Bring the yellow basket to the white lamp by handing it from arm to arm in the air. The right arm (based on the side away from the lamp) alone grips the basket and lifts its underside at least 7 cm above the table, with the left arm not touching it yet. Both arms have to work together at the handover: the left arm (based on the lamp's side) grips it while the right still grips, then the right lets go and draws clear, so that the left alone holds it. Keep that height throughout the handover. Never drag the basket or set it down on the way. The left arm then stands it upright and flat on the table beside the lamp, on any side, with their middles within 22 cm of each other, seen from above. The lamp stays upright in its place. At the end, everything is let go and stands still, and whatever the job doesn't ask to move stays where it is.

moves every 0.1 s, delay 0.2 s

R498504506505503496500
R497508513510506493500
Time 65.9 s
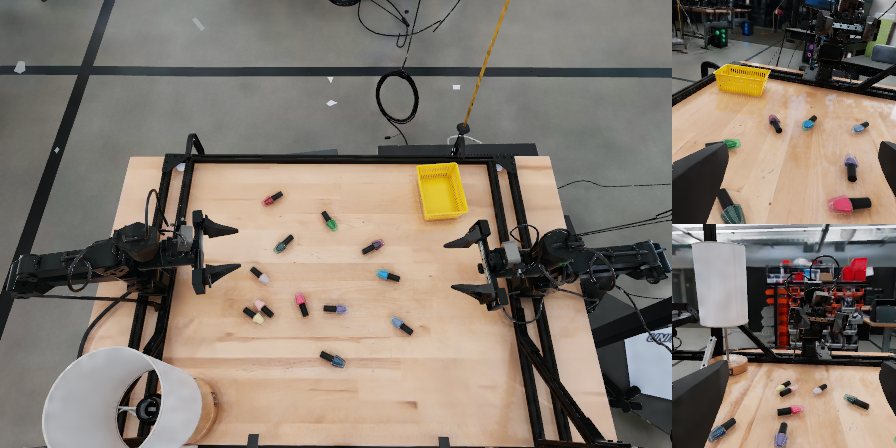C565 R555697316401487494493500600080 L448711331598514514515488402080

R496515522516508487493
R496520528519510482493
R499522533519510479489
R502524535517510477493
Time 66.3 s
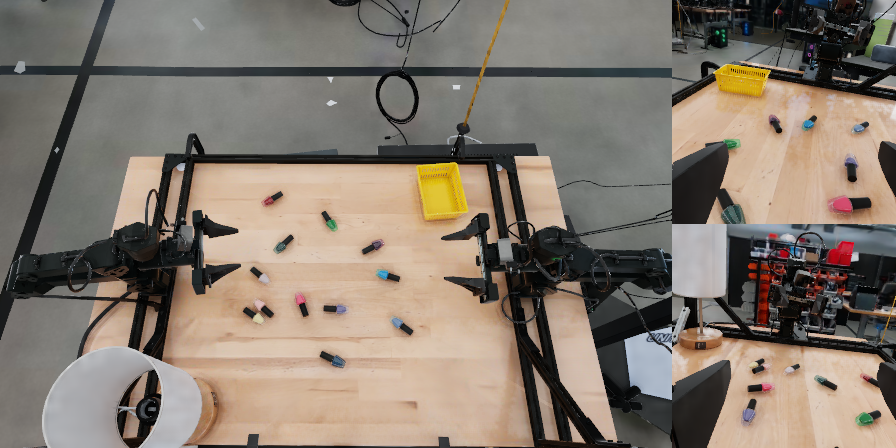C565 R554702323400500502502485599076 L448711331598514514515488402080

R508524537515508476490
R512525536513506474493
R519526539509505472490
R525526540506504471493
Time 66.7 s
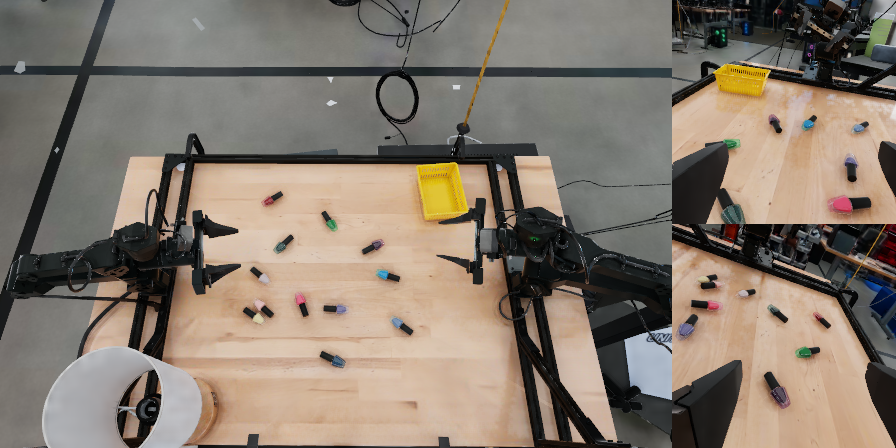C565 R556711337407530519506462592064 L448711331598514513515488402080

R535525542498503473490
R542523541492502474493
R541519536488501484494
R536515532487501493500
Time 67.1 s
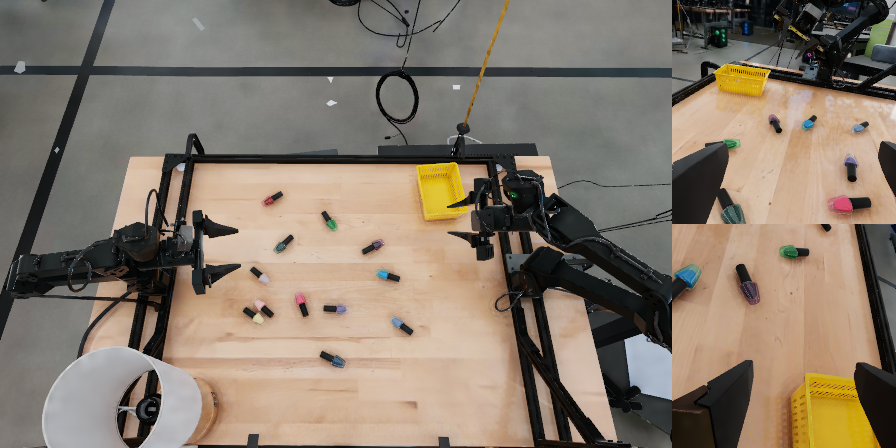C565 R568722354427563525495458591052 L448711331598514513515488402080

R520514522490502500500
R506514512495501502500
R500510504
R500504502
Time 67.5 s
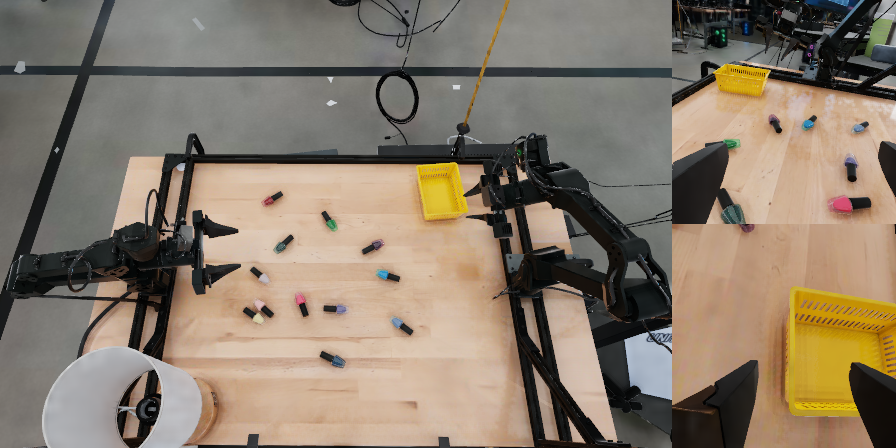C565 R579729364434574515492474596048 L448711331598514513515488402080

R500500500
hold
hold
hold
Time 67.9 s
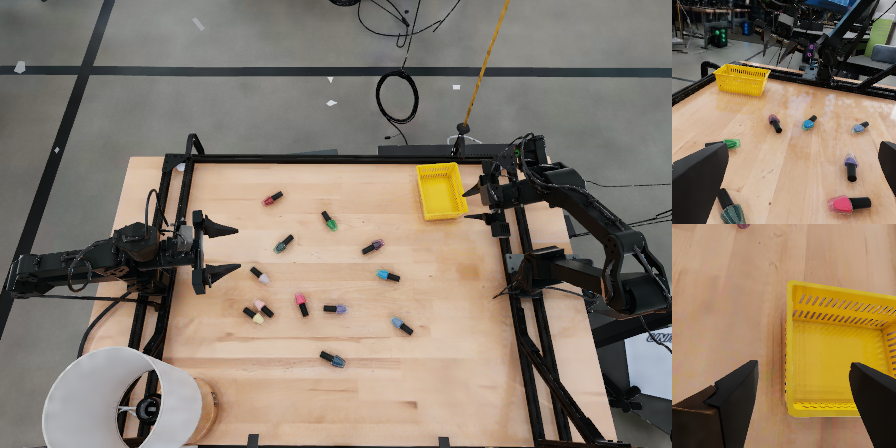C565 R579731365434573515493475597048 L448711331598514513515488402080

hold
R495508501499500499500
R491516501
R487523502497500500500
R486526502497500500500
R487524502498500500487
R489520502499501500487
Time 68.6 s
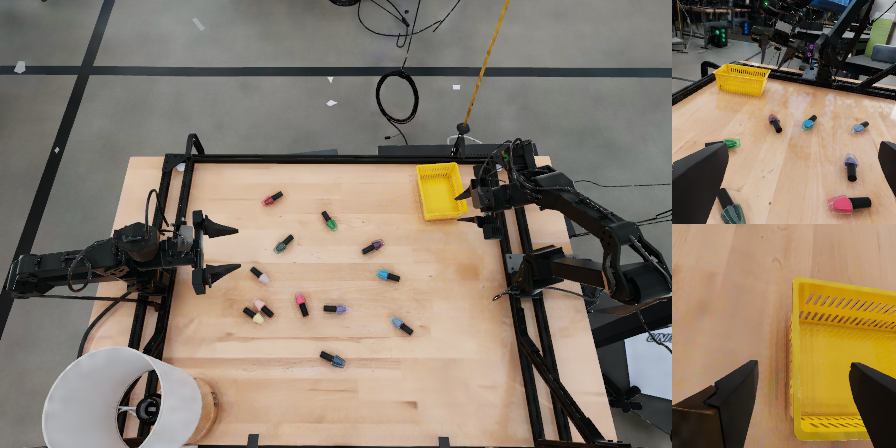C565 R575737366434574512493477597048 L448711331598514513515488402080

R493514503499501500482
R494510502500500500489
R497505501500500500470
R499502500500500500475
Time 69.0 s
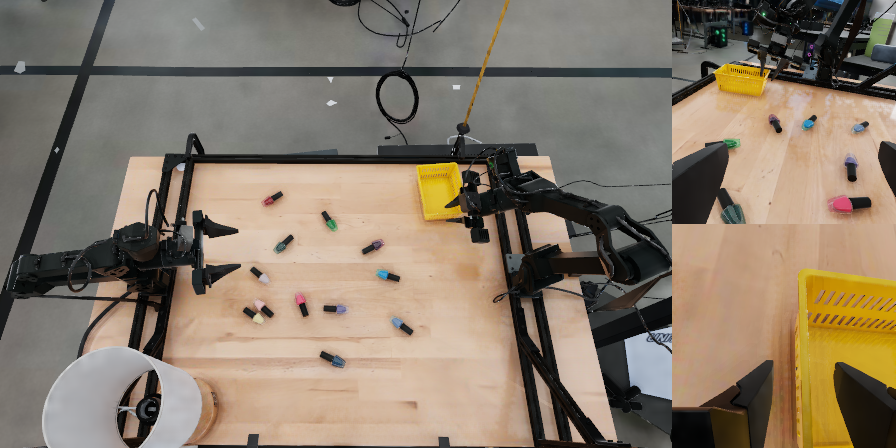C565 R571744367434574512494479597028 L448711331598514513515488402080

R500500500500500500488
hold
hold
hold
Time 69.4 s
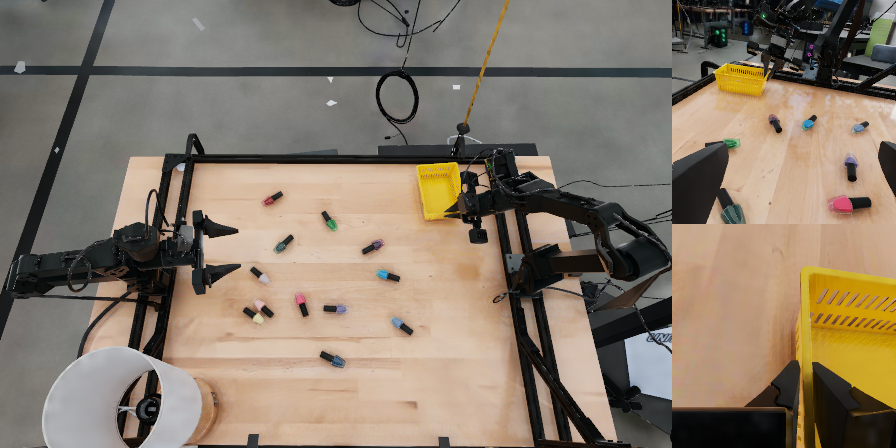C565 R571745367434574512493478597004 L448711331598514513515488402080

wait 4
R499488499 L500494500499500503500
R498475498 L500487500498500505500
R487460487 L504477499496501510494
R478451477500499500497 L508472498495501513494
R467455465499497500497 L516467499494500515491
R461462458500496500497 L523469500493500517494
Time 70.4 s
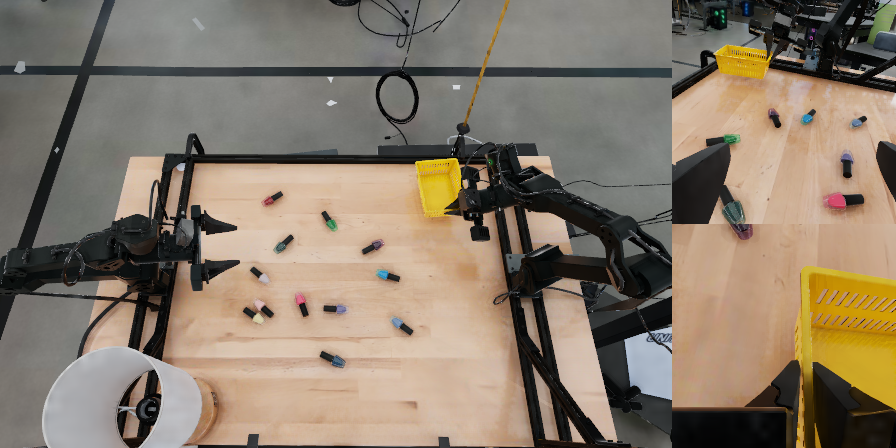C565 R567734363434574511492479597004 L448704331596524512516486402076

R456471453501495501497 L531474502492499517491
R455477452501496501497 L536480502493499517494
R453482451501495501497 L540488502493499515491
R453485450500495501497 L542494503493499514494
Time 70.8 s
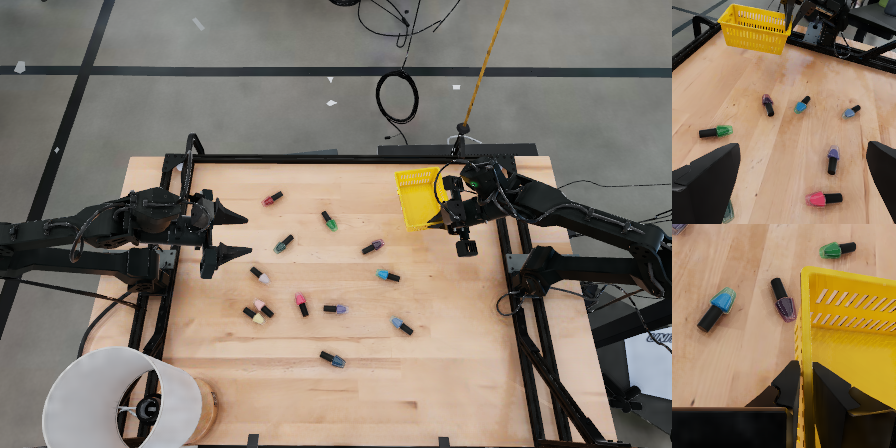C565 R551720346433574507486479597004 L458693331588547509520481404066

R453489450500495500497 L541501503494499513491
R452491449500495501497 L541506503494499513494
R451493448500496501497 L536511503495499510491
R452494449500496501497 L531514502496499508494
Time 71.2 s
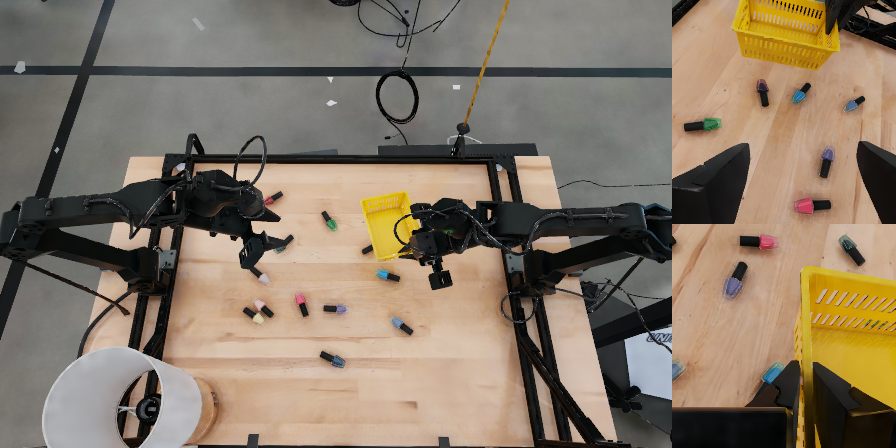C565 R532715326433574502479478595004 L475692332576565506526478406055

R457496454500496500497 L523514502497499506495
R462497460501496501497 L519513501498499504500
R472499471 L512511500
R480498480500498501497 L507508500
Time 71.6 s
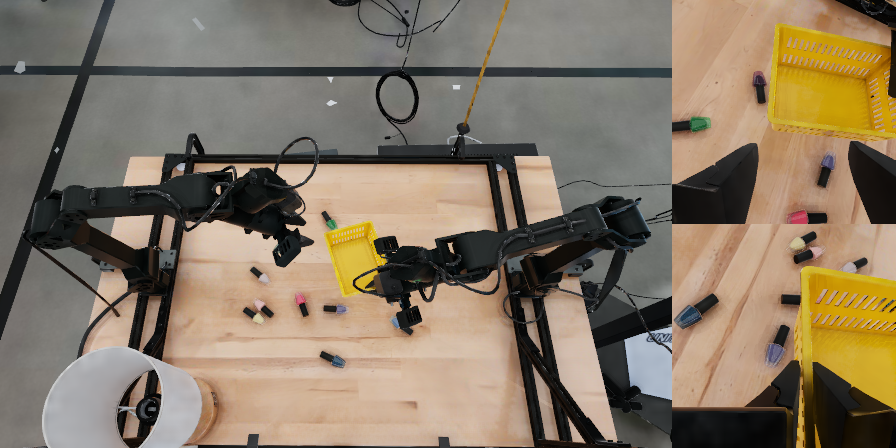C565 R514714307433574499473477593004 L486698333568573503530476408047

R491499490 L503504501
R497499497 L501502500
hold
hold
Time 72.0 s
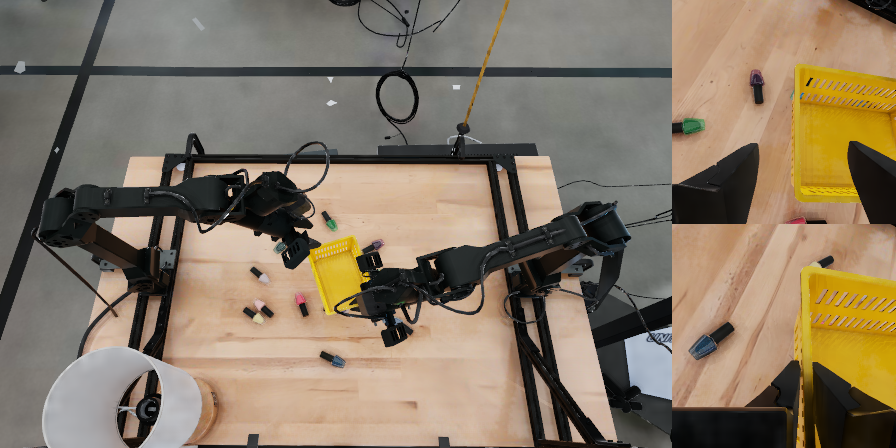C565 R507714300432573497470476593004 L489700333567574503530476408046

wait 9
L504508500500500501500
L508516498
L511523497501501501500
L513525498
L512523499501501500488
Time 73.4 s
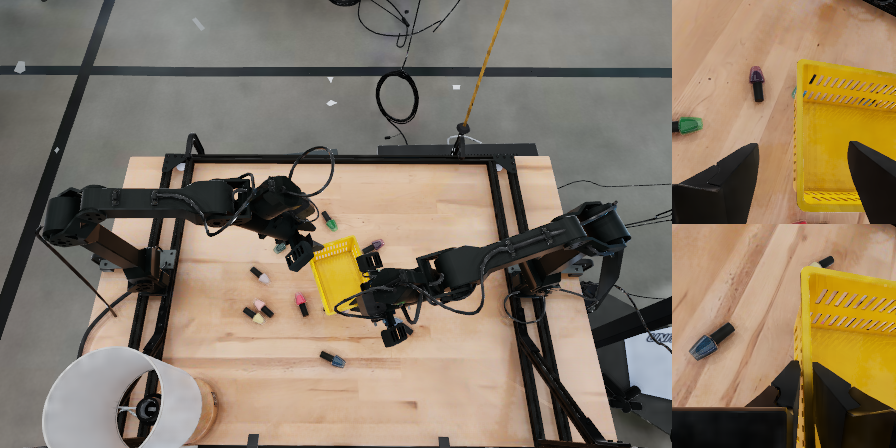C565 R507714300432573497471476593004 L491705333567575503531476408046

L511519499500501500488
L508514498500501500483
L506509499500501500489
L503504499500500500470
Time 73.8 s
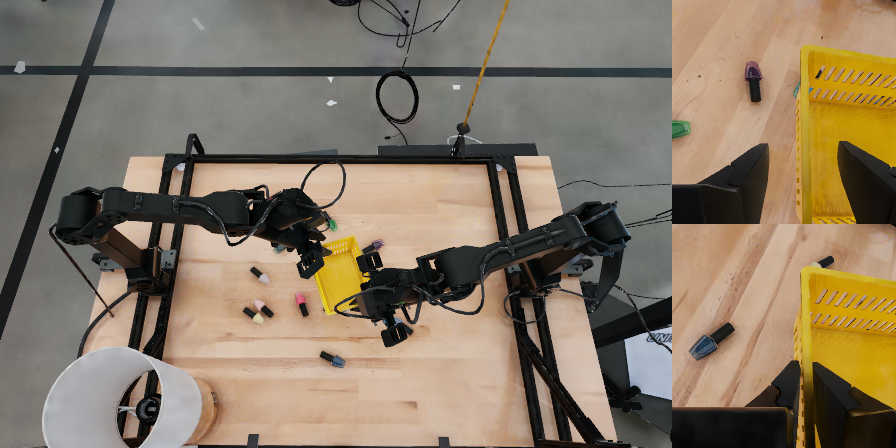C565 R507714300432573497471476593004 L495714332566575503530477407033

L501501500500500500475
L500499500500500500488
hold
hold
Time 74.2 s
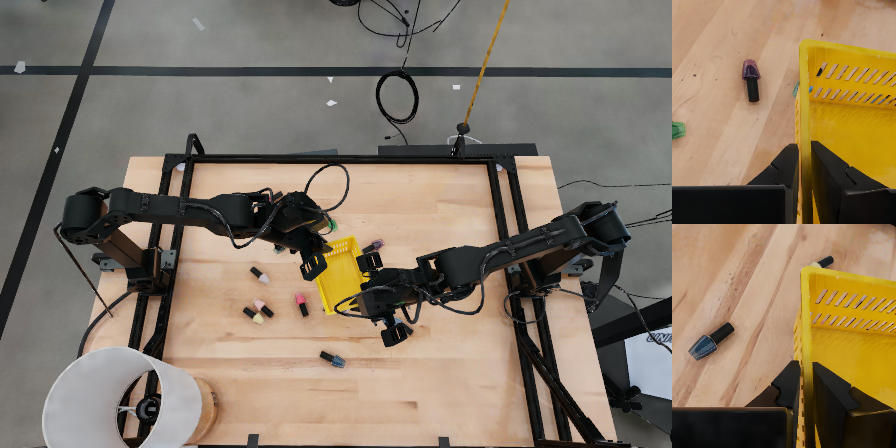C565 R507714300432573497471476593004 L497715332566575503530477407004

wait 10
R500500500500500500522
R500500500500500500522
R500499500500500500517
hold
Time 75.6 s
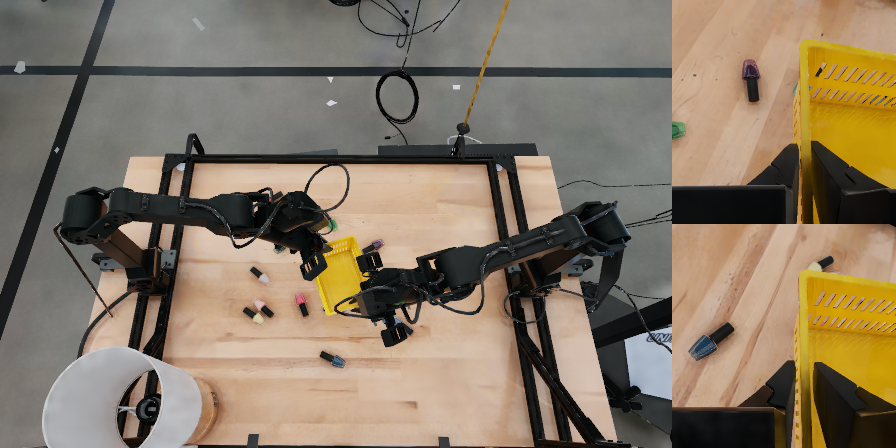C565 R507714300432573497471476593016 L497715332566575502530477407004

hold
hold
hold
R506491499500500499521
R512481499500500499521
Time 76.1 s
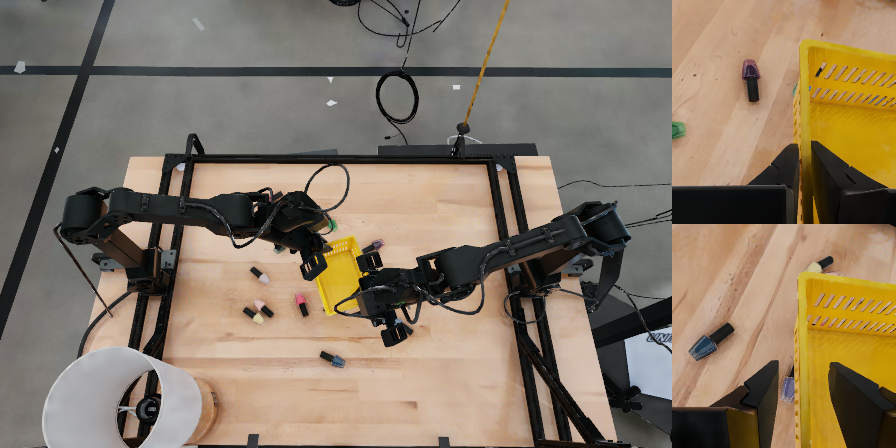C565 R507714300432573497471476593025 L497715332566575502530477407004

R525466501500500500513
R535458502
R542461508
R544469512
